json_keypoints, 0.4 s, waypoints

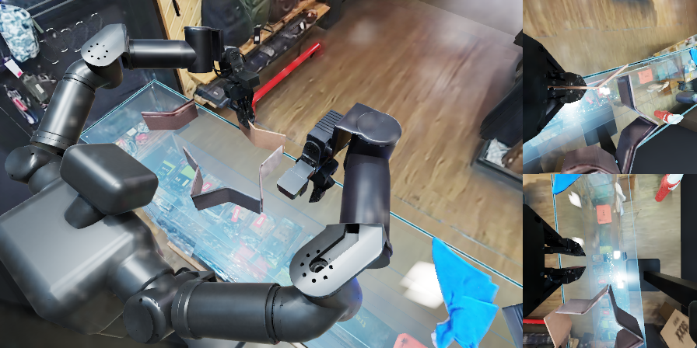R 420 -254 187, 0 1 -100, 0 100 1, 25. L 555 92 96, -10 -40 -91, -97 24 0, 4. Camera 48 -411 890, 40 35 -84, 66 -75 0
{"right": {"points": [420.5, -255.4, 307.4, 420.2, -277.0, 187.2, 420.1, -231.8, 187.6]}, "left": {"points": [567.2, 139.1, 205.2, 543.0, 94.6, 95.7, 566.8, 88.7, 95.6]}}

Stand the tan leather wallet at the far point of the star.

{"right": {"points": [420.4, -255.3, 307.5, 420.3, -277.4, 187.3, 420.1, -231.2, 187.7]}, "left": {"points": [545.9, 138.0, 197.1, 524.1, 92.8, 87.6, 543.5, 87.9, 87.6]}}
